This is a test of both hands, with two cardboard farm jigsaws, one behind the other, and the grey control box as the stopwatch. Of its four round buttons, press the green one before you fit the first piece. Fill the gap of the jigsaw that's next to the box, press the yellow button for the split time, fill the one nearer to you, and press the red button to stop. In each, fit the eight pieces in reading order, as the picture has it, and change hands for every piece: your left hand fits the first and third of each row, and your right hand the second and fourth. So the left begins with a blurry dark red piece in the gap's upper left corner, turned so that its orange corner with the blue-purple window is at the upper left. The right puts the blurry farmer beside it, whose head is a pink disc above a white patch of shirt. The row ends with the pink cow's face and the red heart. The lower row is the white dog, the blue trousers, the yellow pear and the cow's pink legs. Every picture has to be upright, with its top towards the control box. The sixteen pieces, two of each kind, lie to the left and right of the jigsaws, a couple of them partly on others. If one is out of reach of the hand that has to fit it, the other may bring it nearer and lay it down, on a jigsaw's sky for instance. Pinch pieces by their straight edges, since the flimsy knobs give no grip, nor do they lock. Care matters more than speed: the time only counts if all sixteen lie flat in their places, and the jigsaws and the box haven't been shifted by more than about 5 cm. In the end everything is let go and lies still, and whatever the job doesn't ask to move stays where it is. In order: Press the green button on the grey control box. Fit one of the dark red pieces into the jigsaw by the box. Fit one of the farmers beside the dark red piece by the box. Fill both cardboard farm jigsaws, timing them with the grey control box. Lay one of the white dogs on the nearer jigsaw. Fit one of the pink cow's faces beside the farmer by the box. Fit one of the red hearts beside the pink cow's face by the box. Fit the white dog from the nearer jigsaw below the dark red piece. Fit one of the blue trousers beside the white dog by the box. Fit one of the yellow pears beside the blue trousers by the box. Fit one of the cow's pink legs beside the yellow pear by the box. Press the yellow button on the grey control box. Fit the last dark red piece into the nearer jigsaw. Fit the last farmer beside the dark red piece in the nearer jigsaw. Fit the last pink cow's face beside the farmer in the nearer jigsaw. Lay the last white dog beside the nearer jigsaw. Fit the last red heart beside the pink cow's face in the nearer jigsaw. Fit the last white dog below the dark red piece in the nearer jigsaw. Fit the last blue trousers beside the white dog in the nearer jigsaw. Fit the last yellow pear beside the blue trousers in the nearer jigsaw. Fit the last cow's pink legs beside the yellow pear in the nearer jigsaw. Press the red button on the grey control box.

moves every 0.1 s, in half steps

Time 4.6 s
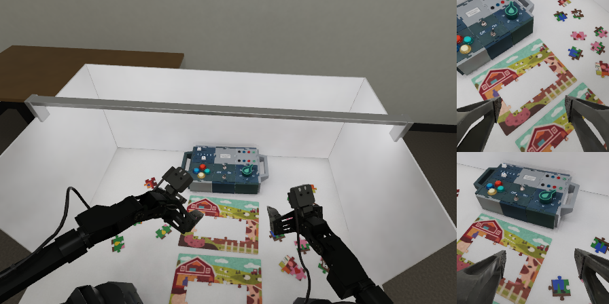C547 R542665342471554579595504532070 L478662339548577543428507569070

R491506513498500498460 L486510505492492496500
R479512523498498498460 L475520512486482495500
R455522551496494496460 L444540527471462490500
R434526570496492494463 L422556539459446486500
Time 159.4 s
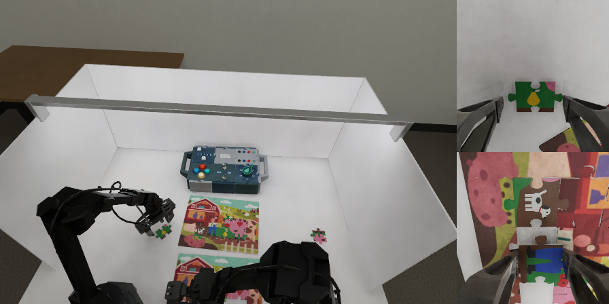C547 R487732291502600500506500600043 L437731355501600500430501429065

R482512493500502504490 L497512510
R486510497 L496508508
R486510497 L496508508
R486506499 L496502508
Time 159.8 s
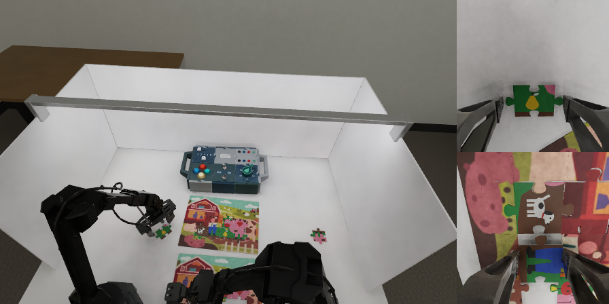C547 R486734290503600500507500600043 L437733356502600500429501429065

R486504499 L496500508
R486500499 L496498506
R488496499 L496498508
R488494499 L496498508
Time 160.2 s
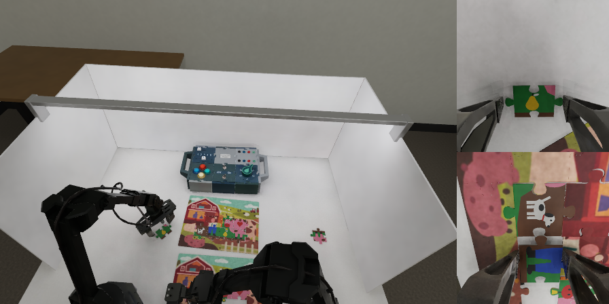C547 R486735290502600500507500600043 L437733356502600500429501429065

R488494499 L496498506
R490496497 L498498506
R492496496 L498498504
R496496496
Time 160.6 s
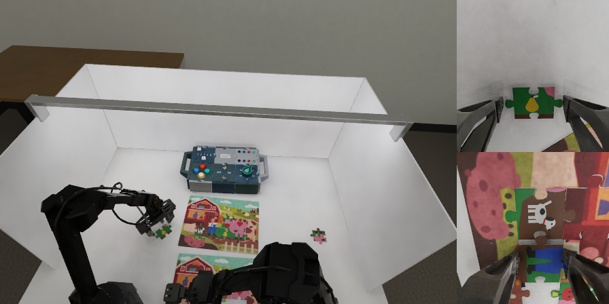C547 R485735290501600500507500600043 L437733356501600501429502430065

R496498498
hold
R498496502
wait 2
R498500502 L500508500
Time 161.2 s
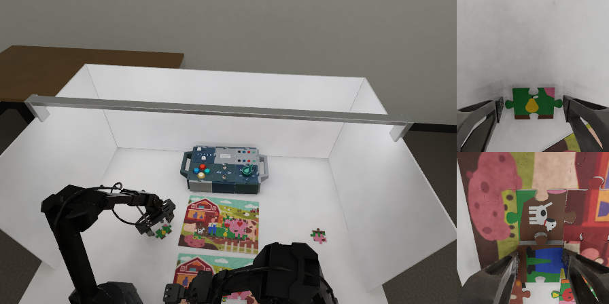C547 R485735290501600500507500600043 L437733356502600501429502430065

R498500504 L500516500
L500520498
L498522494
R500502504 L500520492
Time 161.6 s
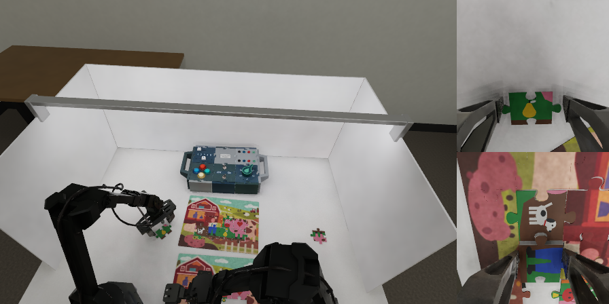C547 R485735290501600500507500600043 L437735357502600503429503430065

L500516494
L500512494
L500508494
L500506492
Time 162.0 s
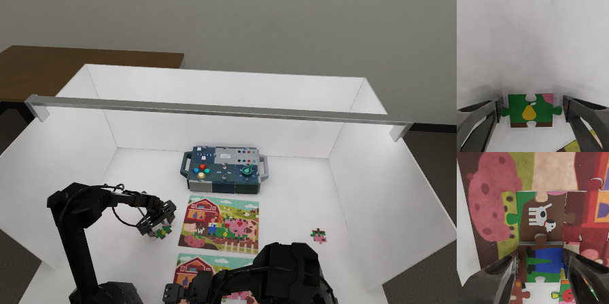C547 R484735290501600500507500600043 L437736357502600503429503430065

L500506492
L500506492
L500506492
L498506494
L500506494
R502502502500498498514 L498504492496498500500
R500500500500498500507 L500502494494500502500
L500502494494500502474
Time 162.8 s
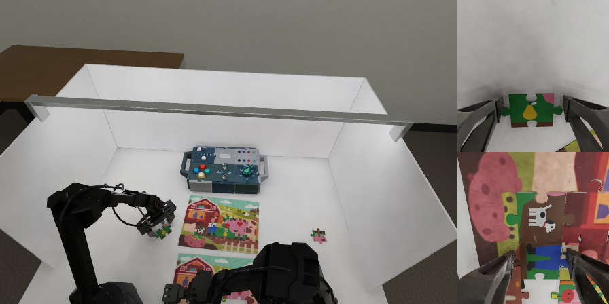C547 R484735290500600500506500600051 L437736357501600501429502430060

L500504494496498502474
L500506494498498500484
L500506494498500500493
L500506492
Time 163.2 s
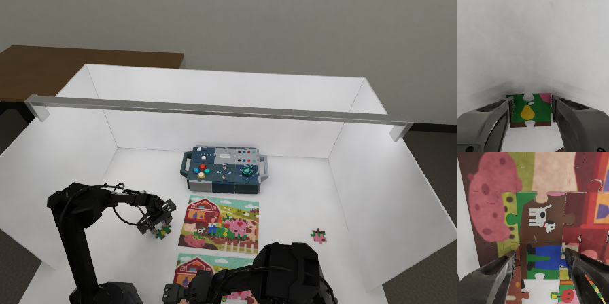C547 R484735290500600500506500600050 L437736357501600501429502430040

L499506490
L500506492
L500506492
R502488500 L500494492
R502476500 L500484494
R517462509500514500511 L513474481498504500500
R529452518502526500511 L527466476500508500500
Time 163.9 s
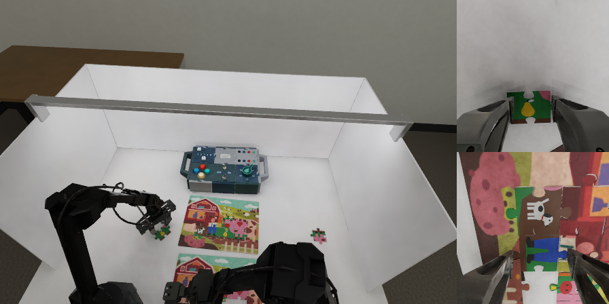C547 R486732291501600500510500599057 L437734356501600500428500430040

R564456538500554500506 L553466451502516500500
R591464551500574500500 L574472428502524498500
R618474565500598500500 L591480409500532498500
R630482573500608502500 L600484398502536498500
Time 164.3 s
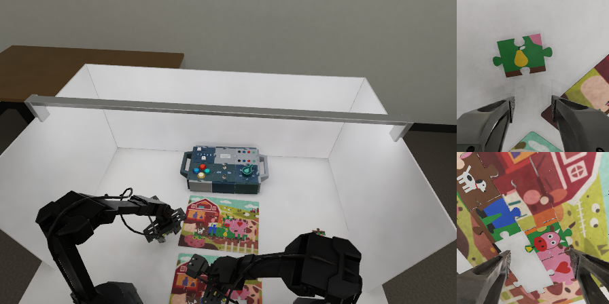C547 R499726298501600500548500587060 L447730346501600500421501439040

R641490574500612502500 L606492392500538500500
R643496574500614500500 L606494390500538498500
R642498572500614500500 L604496390500538498500
R642500570500614500500 L602498390502536498500
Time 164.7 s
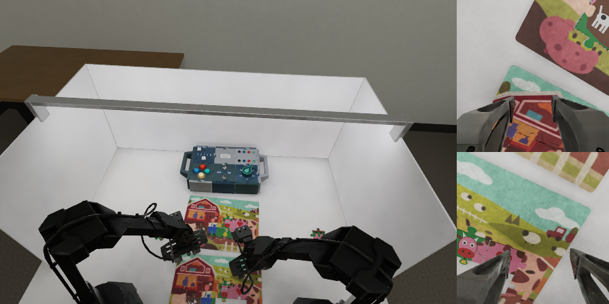C547 R526725314500600499597500526060 L469729325502600499408501460040

R642500572500614500500 L602498390502536500500
R642502572498614498500 L604500390500538500500
R642502570498614498500 L604502396500538500500
R640500570498614500500 L602502398500538498500
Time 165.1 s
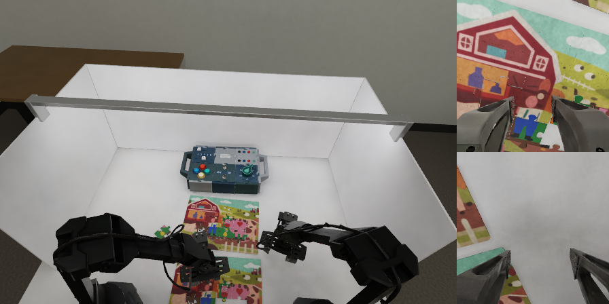C547 R551725326500600500590500455060 L487729306502600500402502482040

R638504572498614500500 L585506413500534498500
R639504574498614500500 L574508428500534500500
R634506572498612500500 L551510453500528500500
R632508572500610500500 L534510470500524500500
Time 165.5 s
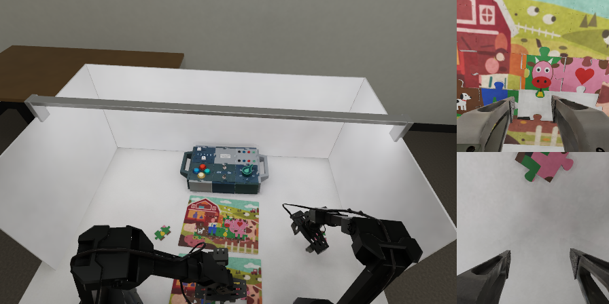C547 R575725339499600500538500407060 L498731295502600499400502500040

R612514562500592500500 L519512483500518498500
R593518551498574500500 L512514491500512498500
R560522537498548500500 L510512495500506498500
R537524522498530500500 L506512496
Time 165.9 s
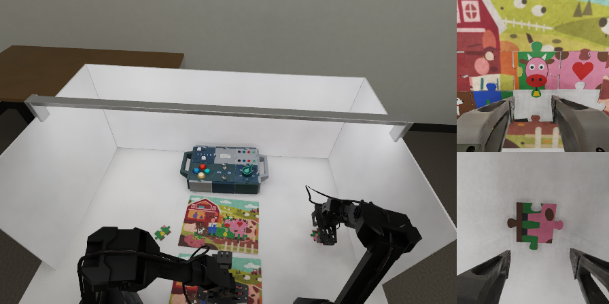C547 R590729347499600500496500400060 L499734294501600499400501506040

R517520513500516500500 L508508496
R506518506500508500500 L508508496
R500514504 L508504496
R500512502 L508500496
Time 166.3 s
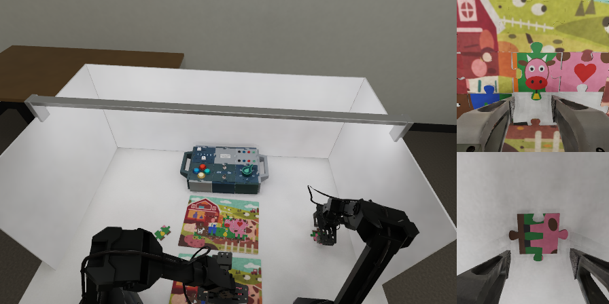C547 R591732348499600500492500400060 L499735294501600499400501506040

R500506504 L506498496
R502502504 L508498496
R500500504 L506498496
R500500500 L504498498
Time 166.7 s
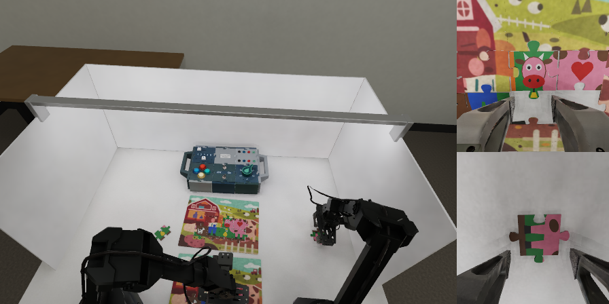C547 R591732348499600500492500400060 L500735293502600499400502506040

hold
hold
hold
L500488500
L500476500
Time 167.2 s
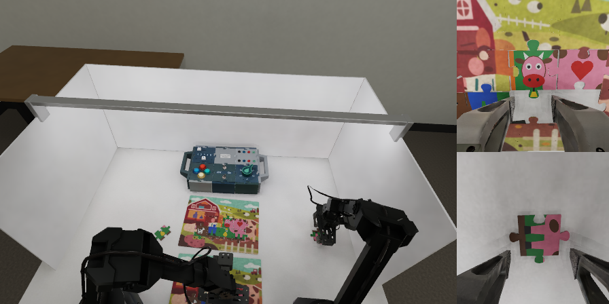C547 R591732348499600500491500400060 L500735293501600499400501507040

L489464515502506498521
L480454527502510498521
L445460559500516498513
L417470585500520500500
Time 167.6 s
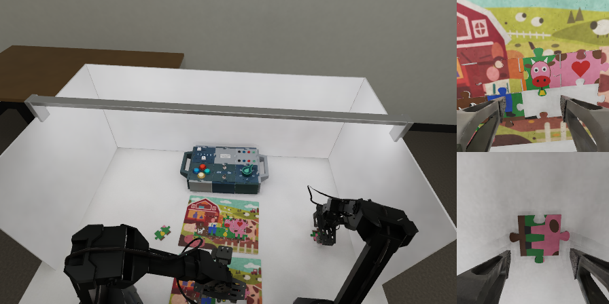C547 R592732349499600500491500400060 L496728298502600499402503518060

L394480610500524500500
L383486619500526500500
L375492622500528500500
L373496622500528502500
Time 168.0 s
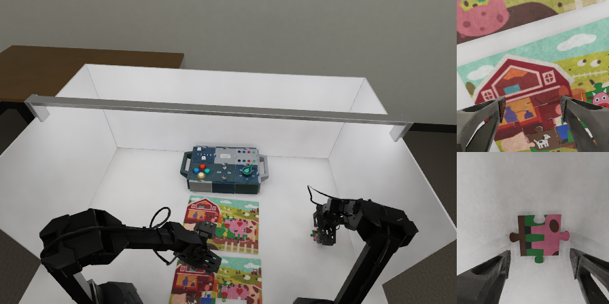C547 R592732349499600500491500400060 L477726319502600499408502539060

L375500620500528500500
L375502618500530500500
L374504614500528500500
L380508611500526500500
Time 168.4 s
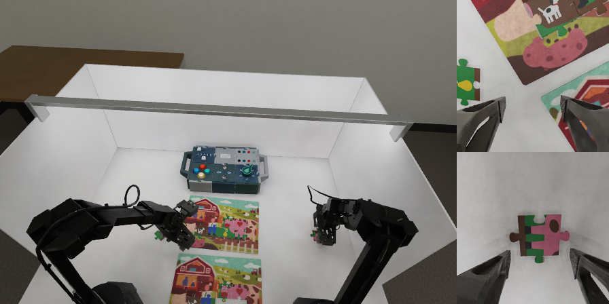C547 R592732349499600500491500400060 L456726340501600499419502559060

L402514598498522500500
L419518581498518500500
L445520553500512500500
L464522534
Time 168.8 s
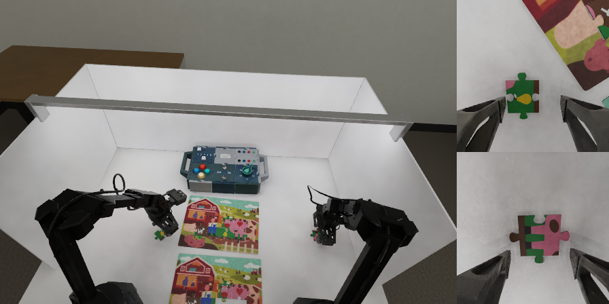C547 R592732349499600500491500400060 L444729353501600498427502568060

L481522519
L491520511
L494514506
L494512504
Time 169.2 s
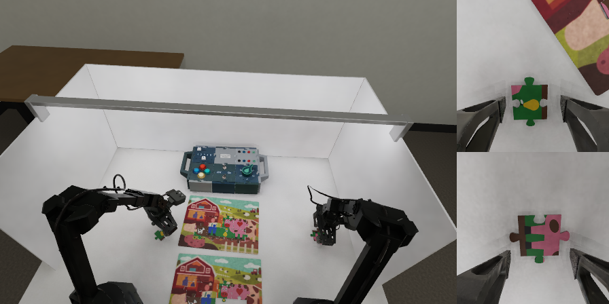C547 R592732349499600500491500400060 L443732354501600498427502569060

L494506504
L494504504
L494502504
L494502502
L494500504
L494500502
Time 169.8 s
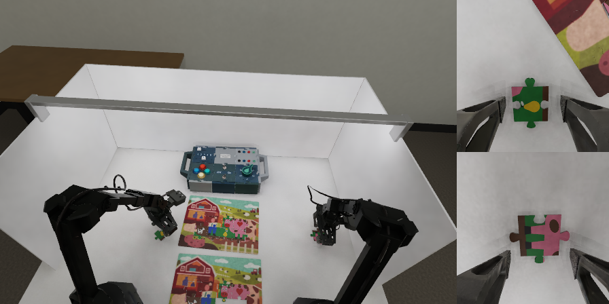C547 R592732349499600500491500400060 L442733355501600499427502568060

L496500502
hold
hold
hold
L498510498
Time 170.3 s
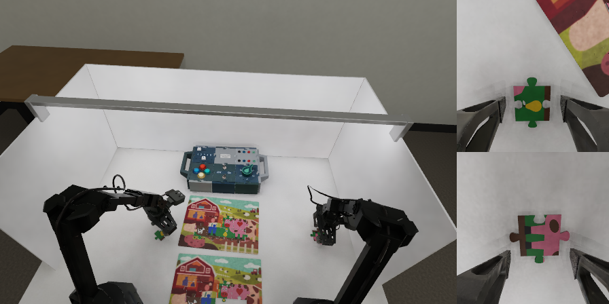C547 R592732349499600500491500400060 L442733355501600499427502568060

L498518498
L498520496
L498518496
L498514494
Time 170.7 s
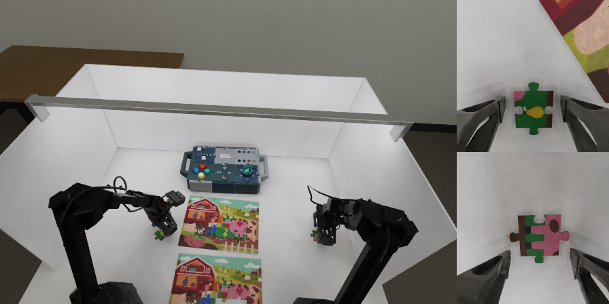C547 R592732349499600500491500400060 L442736355501600499426501568060

L498512492
L500506494
L498506494
L498506494
L498506494
L498506494
L498506492
L498506494
L498506494
L498506492
L500506492
L498504494
L498502494496500498500
L498502492496500500473
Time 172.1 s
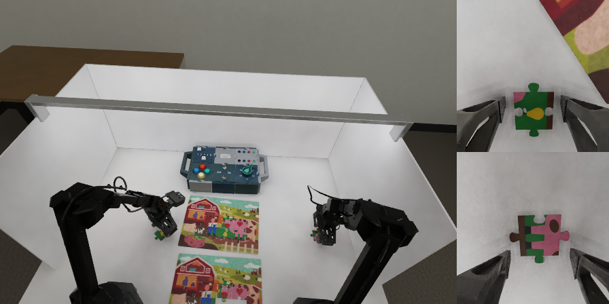C547 R592732349499600500491500400060 L442736355502600499426502568055

L498502492496500500473
L500502494498500500484
L498502498500500500491
L500502498500500500491
L498502496498500500491
L500492498
L498482496
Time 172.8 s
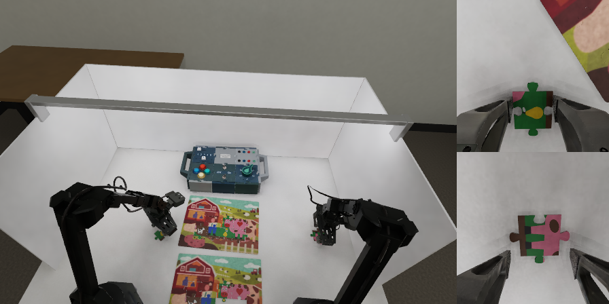C547 R592732349499600500491500400060 L442736354502600497426503568043

L511472485500504500490
L523462479502508500490
L551464451502518502490
L574470424502526504490
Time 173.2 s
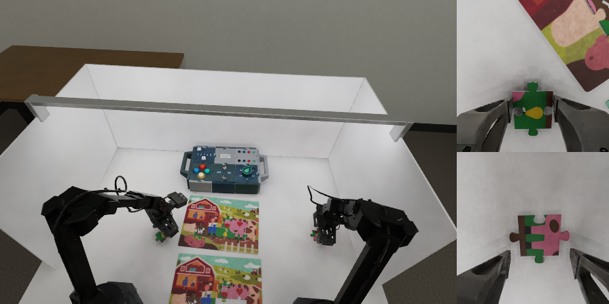C547 R592732349499600500491500400060 L446731350501600497430503571043

L594478402502536504490
L602484392500540504490
L604490388500540502490
L603494384500540504490
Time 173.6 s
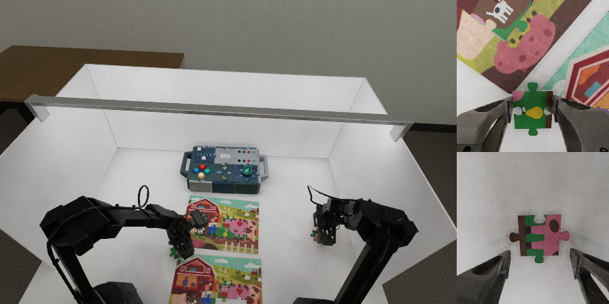C547 R592732349499600500491500400060 L465729332498600498447501585043

L603494384500540504490
L603496384500540504490
L604496386500540504490
L604498388498540504490
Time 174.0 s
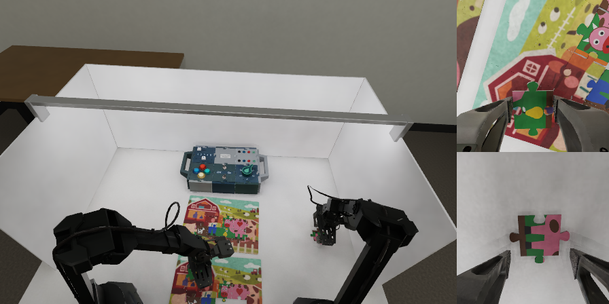C547 R592732349499600500491500400060 L480729313496600498466500594043

L604500392498540504490
L604500394498538502490
L589504409498536502490
L574504422498536502490
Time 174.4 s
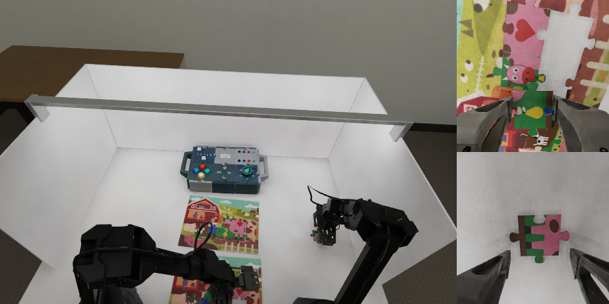C547 R592732349499600500491500400060 L498730293492600498492501600043

L551506447498530502490
L536506464498526502490
L521508481500518500490
L511510489500512500490
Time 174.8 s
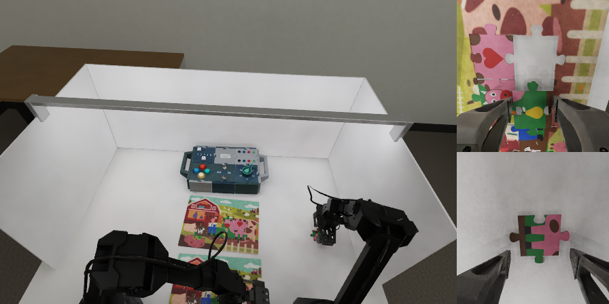C547 R592732349499600500491500400060 L503732288490599498505502600043

L510510493500506498490
L510508495
L510506495
L508504496
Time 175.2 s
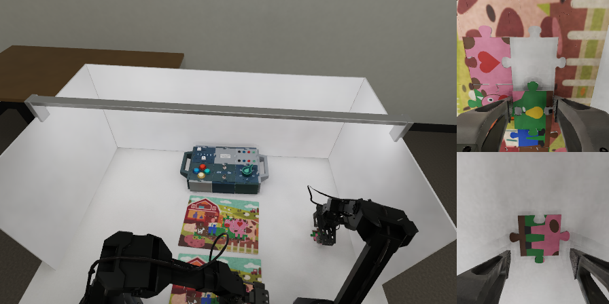C547 R592732349499600500491500400060 L503735288490599498506502600043

L508500496
L508498496
L506496496
L508494496
L506494494
L506494494
L506494496
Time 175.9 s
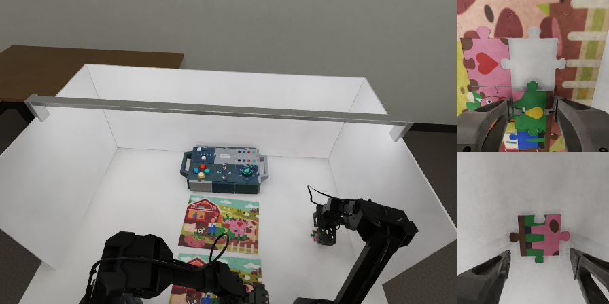C547 R592732349499600500491500400060 L503735288490599498506502600043

L506496496
L504496498
L504496500
L504496500
L504496500
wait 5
R500510498 L498502502
R500520496 L498504504
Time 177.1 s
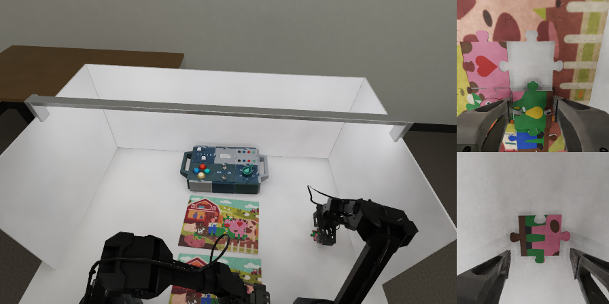C547 R592732349500600500491500400060 L504735287491600499507502600043

R500524496 L496504502
R500524494 L494504504
R498518492 L496504504
R498516492 L494504504
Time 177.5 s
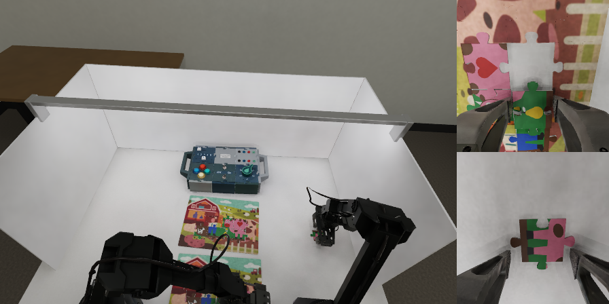C547 R592735349500600501491501400060 L505735287492600499507502600043

R498512494 L494504504
R498510492 L494504502
R498508494 L494504502
R498506494 L494504502
R498506494 L492504502
R500506492 L494504500
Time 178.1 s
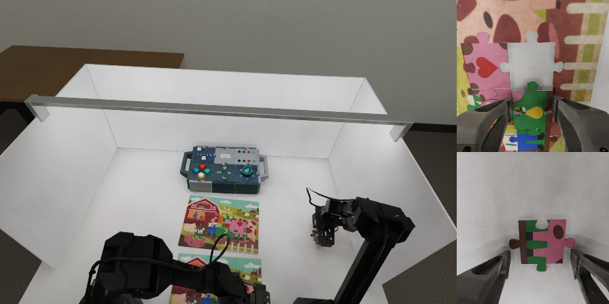C547 R592736349500600501491501400060 L504735288492600499507502600043

R498504494 L496502500
R498504494
R498506494 L496502500
R498504494
R498504494
R498506492
R498504494
R498504494 L500500500500500500514
R498502494496500502500 L500500500500500500507
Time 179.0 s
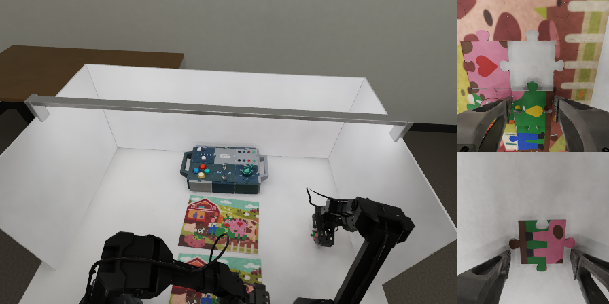C547 R592736349500600501491501400060 L504735288491600499507502600045

R498502492494500502473
R498502494496500502473
R500502498498500500484
R500502500498500500491
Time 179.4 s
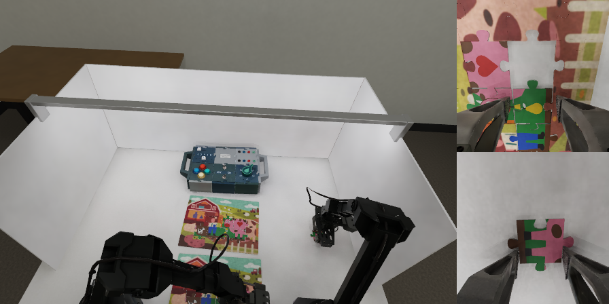C547 R591736348499600499491499400044 L504735288491600499507502600050

R500500500500498500491
R500502500500500500491
R500492500 L500488500
R500482498 L500476500
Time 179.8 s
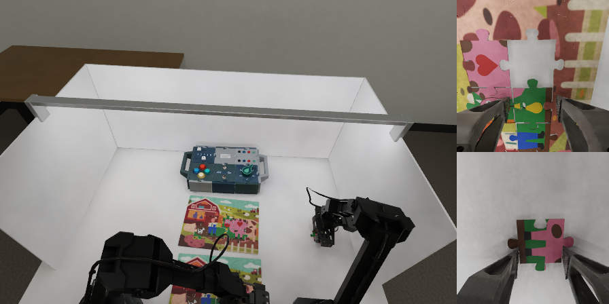C547 R591735348499600499491499400044 L503735288490600499507502600050

R487474489500486500490 L499460518502494498460
R477464481502474500490 L498446536504490496460
R450466461502446500490 L490446573506480494463
R425470444502424500490 L484448601508472494482
